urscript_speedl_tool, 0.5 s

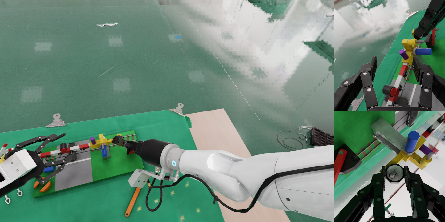R -108 620 353, -70 54 47, -68 -71 -19, 31. L -244 551 297, 55 34 77, 61 47 -64, 59. Camera 742, 7 77 63, 100 -9 0

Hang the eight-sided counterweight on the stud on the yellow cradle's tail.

speedl(in_tool([0.001, -0.001, -0.001, 0.01, -0.01, 0.00]), a=5) # right
rq_move(126) # right
speedl(in_tool([-0.006, 0.000, -0.005, -0.04, -0.04, 0.05]), a=5) # left
rq_move(152) # left
